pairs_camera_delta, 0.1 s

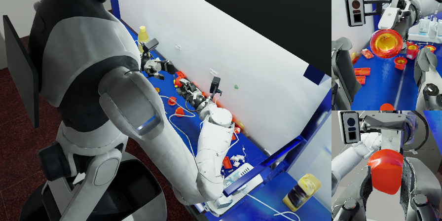R 66 -114 1087, -52 -68 52, 0 61 79, 28. L 9 -159 1109, 75 37 -55, -65 57 -50, 57. Camera 941, 0 -66 -75

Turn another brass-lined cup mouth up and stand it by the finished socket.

R: position x=-3 y=-1 z=+2 rotation rx=+3.0 ry=-4.2 rz=+6.2 grip=-14 | L: position x=+0 y=+0 z=+0 rotation rx=+0.0 ry=-0.1 rz=+0.0 grip=-1
